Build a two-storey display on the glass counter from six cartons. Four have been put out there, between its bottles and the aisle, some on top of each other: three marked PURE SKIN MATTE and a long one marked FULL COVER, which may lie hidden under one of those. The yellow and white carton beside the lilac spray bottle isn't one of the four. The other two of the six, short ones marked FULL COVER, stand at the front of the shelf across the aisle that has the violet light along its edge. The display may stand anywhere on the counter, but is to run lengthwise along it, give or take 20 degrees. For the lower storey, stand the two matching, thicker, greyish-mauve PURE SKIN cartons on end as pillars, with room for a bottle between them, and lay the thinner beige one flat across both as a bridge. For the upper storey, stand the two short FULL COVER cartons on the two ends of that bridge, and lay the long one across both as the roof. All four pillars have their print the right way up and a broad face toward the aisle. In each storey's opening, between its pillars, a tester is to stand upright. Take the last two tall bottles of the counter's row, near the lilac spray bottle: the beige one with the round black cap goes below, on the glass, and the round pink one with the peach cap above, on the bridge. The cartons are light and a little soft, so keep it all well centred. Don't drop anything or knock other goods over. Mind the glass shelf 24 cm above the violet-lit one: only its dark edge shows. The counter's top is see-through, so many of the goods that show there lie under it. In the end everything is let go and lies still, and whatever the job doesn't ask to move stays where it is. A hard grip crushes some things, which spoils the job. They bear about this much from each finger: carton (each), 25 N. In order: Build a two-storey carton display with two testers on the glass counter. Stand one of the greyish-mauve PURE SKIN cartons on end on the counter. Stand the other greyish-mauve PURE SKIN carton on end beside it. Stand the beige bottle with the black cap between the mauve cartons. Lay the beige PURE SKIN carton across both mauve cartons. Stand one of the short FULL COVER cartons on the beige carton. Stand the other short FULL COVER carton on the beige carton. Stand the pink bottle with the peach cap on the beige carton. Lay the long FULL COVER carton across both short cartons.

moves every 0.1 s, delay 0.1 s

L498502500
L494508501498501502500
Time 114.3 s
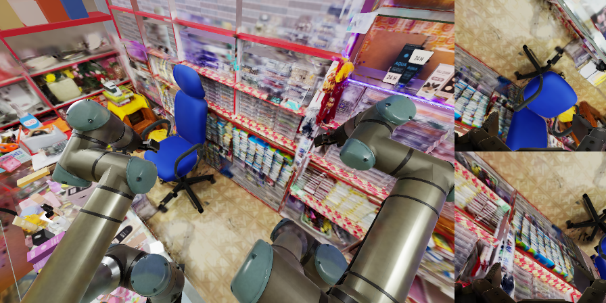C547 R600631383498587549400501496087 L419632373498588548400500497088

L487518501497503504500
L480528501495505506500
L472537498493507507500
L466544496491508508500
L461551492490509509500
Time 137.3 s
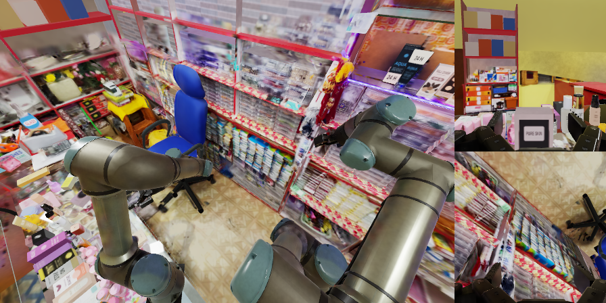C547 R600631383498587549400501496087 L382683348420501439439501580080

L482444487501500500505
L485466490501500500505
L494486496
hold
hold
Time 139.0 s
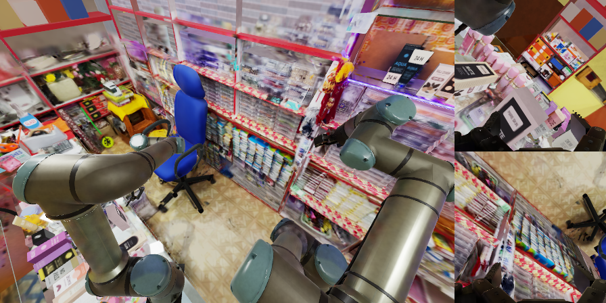C547 R600631383498587549400501496087 L372696351462546420430429492085

L482528523530466519500
L482524522526469517500
L483518520521473513500
L486513516515480510500
L490508510509487506500
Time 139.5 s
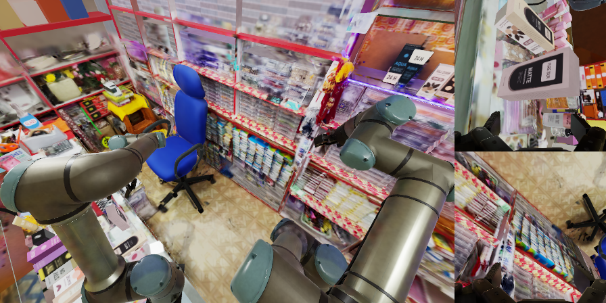C547 R600631383498587549400501496087 L364705359482567428462427443085

L496504505504494503500
L499501501
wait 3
L498501502501499501500
L494504506505493503500
L487508512510485507500
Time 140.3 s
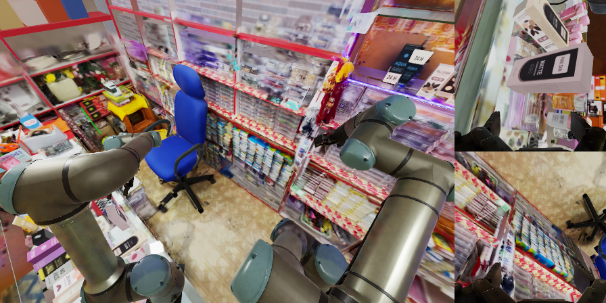C547 R600631383498587549400501496087 L363706361484569429468429438085

L480511518515477510500
L472513524518470513500
L464513527520464515500
L455512530522459516500
L448509530523456516500
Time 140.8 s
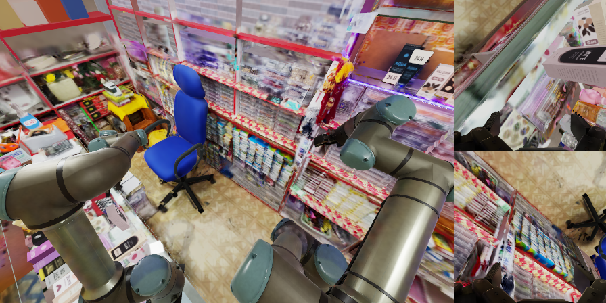C547 R600631383498587549400501496087 L349712371498585448518449416085

L441505530523454515500
L437501527523454513500
L435497523522456511500
L436494518520459510500
L440492513517463508500
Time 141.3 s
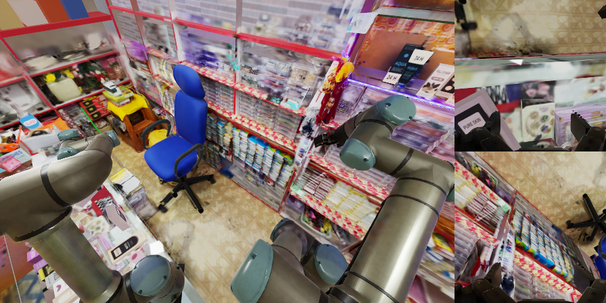C547 R600631383498587549400501496087 L318711384503599486583489445085

L449492508515469506500
L461493504511477504500
L475495502507486502500
L489498501503494501500
L497500500
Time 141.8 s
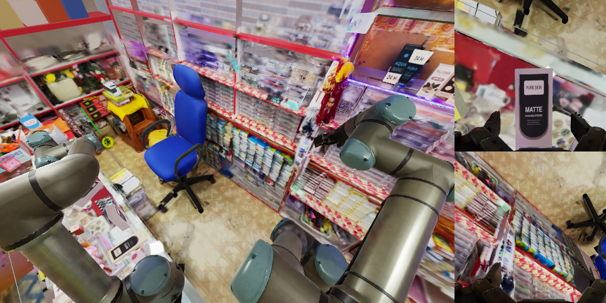C547 R600631383498587549400501496087 L304709385500600500595500470085

hold
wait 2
L501506500
L502512501
L503517501
L503518501
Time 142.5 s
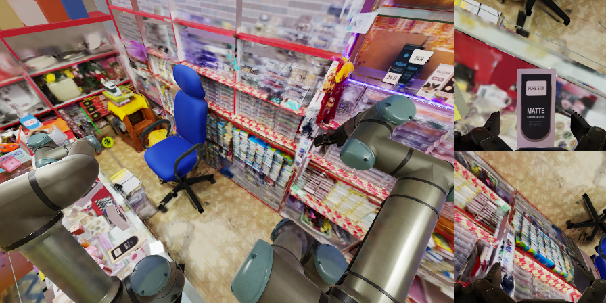C547 R600631383498587549400501496087 L305712386500600500595500470085

L502517500
L502518500
L502518500
L502518500
L501517500
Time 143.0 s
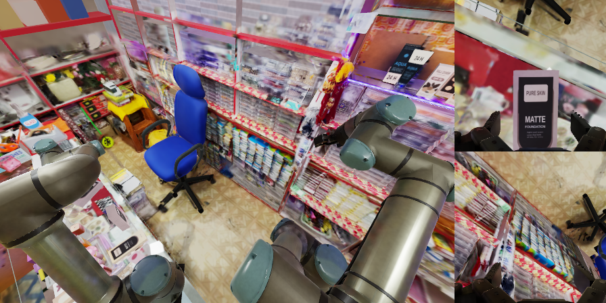C547 R600631383498587549400501496087 L305720386500600500595500470085

L501518500
L501518500
L501518500
L501514500
L501512500
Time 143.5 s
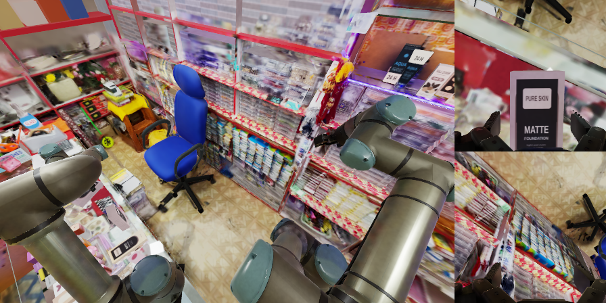C547 R600631383498587549400501496087 L305726386500600500595500470085

L501508500
L501507500
L501504500
L501504500
L501503500500500500478
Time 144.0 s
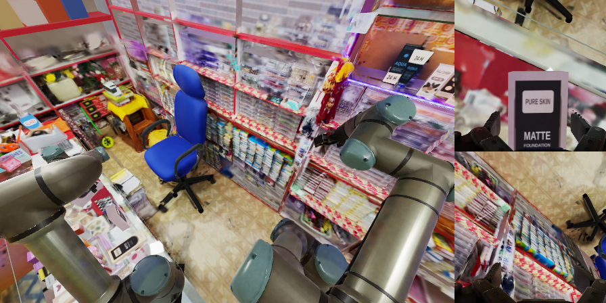C547 R600631383498587549400501496087 L305728386500600500595500470085

L501502500500500500478
L501501500500500500479
L501501500499500499495
hold
hold
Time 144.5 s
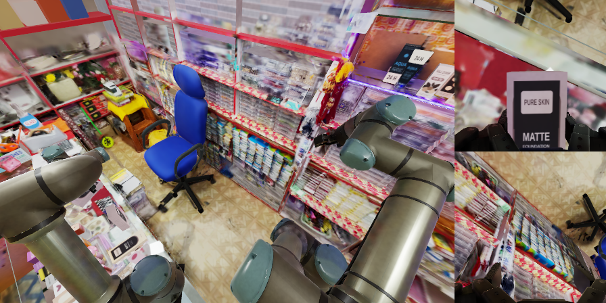C547 R600631383498587549400501496087 L305729386500600499595499470063

hold
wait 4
L500492500
L500484500
L499468501
L499456501
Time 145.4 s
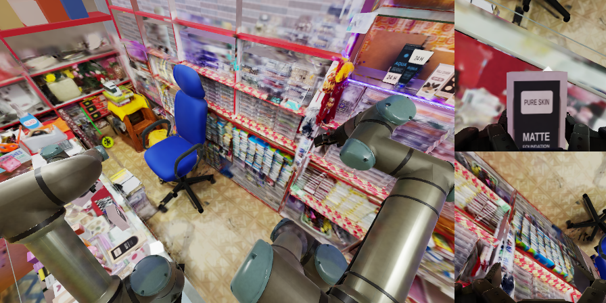C547 R600631383498587549400501496087 L306723385501600499595499470063

L499446501
L499442501
L498440501
L499440501
L499440500
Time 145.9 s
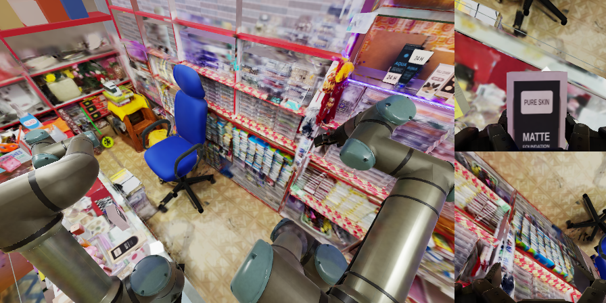C547 R600631383498587549400501496087 L306698386501600499595499470063

L499440500
L499440500
L499440500
L499461500
L499482500
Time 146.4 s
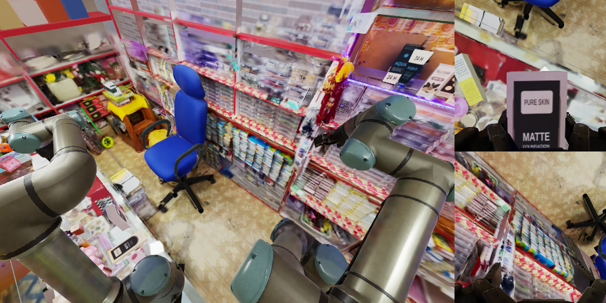C547 R600631383498587549400501496087 L305676386501600499595499470063

L500498500
L499498500
L500498500
L499497500
L499498500
L500498500
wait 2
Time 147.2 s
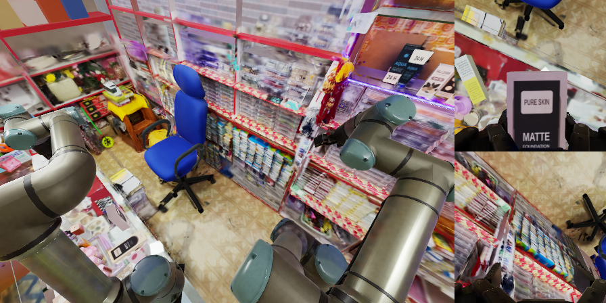C547 R600631383498587549400501496087 L305675386501600500595499470063

hold
L501502499500501500500
L504505498498504500500
L508510497496508500500
L514515496493512499500
L518521494490516498500
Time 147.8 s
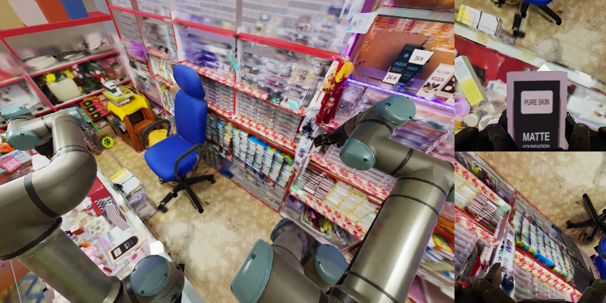C547 R600631383498587549400501496087 L308678385501600495592498462063

L522524492487520497500
L525529490485523496500
L528531488484526494500
L530531485482530493500
L531530483480533491500
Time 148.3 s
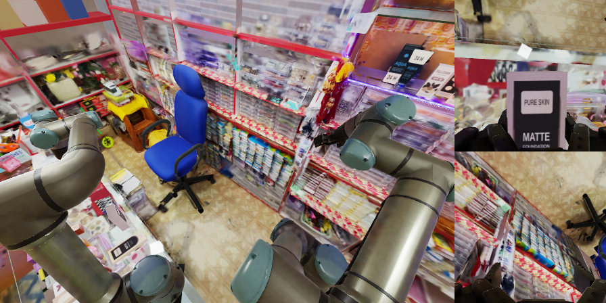C547 R600631383498587549400501496087 L321691379501595469567476430063

L532529480478535490500
L531527479477536488500
L531524477476538486500
L529521477475539484500
L527517476473540482500
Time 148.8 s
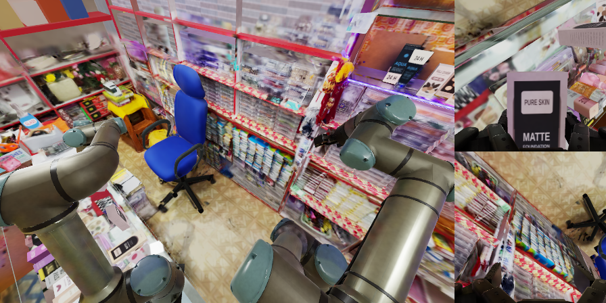C547 R600631383498587549400501496087 L335701369491578438511439422063

L524513477472540481500
L522509479470539480500
L519505481469538479500
L517503484468537478500
L514500486467535477500
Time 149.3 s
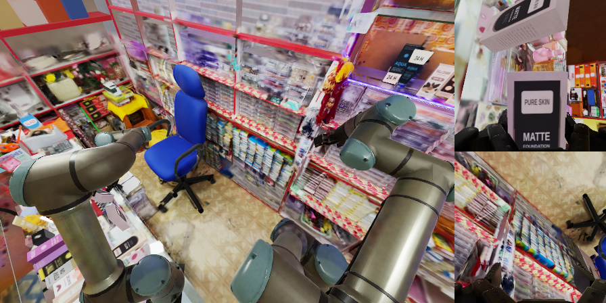C547 R600631383498587549400501496087 L343704361470553420455419463063

L512498490467533477500
L510496493466531478500
L509495497466529479500
L508495500466526481500
L507495502467523482500
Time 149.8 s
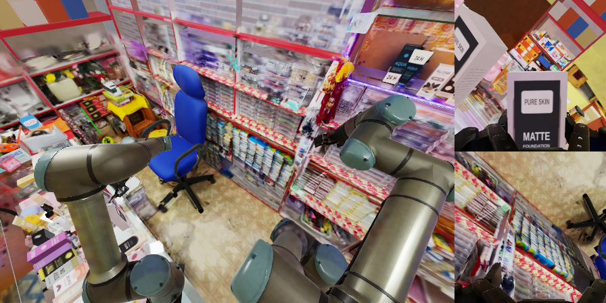C547 R600631383498587549400501496087 L348701359442522422427444538063

L507495504468521483500
L506495505470519485500
L506496506473516487500
L505497506476514490500
L504498506479511491500
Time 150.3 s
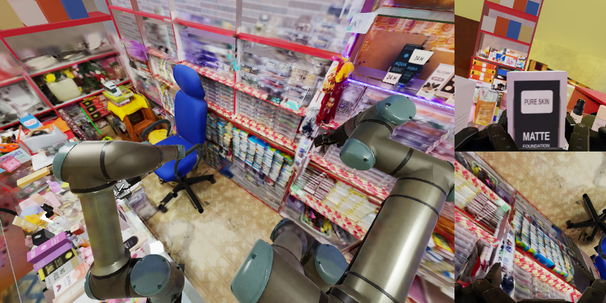C547 R600631383498587549400501496087 L350699361426506433433481572063

L503499505483509493500
L503499504487506495500
L502500503492504498500
L501500501496502499500
hold
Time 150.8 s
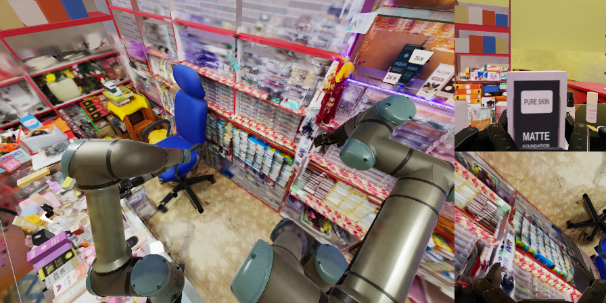C547 R600631383498587549400501496087 L351698362420500440440500580063

hold
hold
hold
L501506501
L502512501499500500500
L501517501
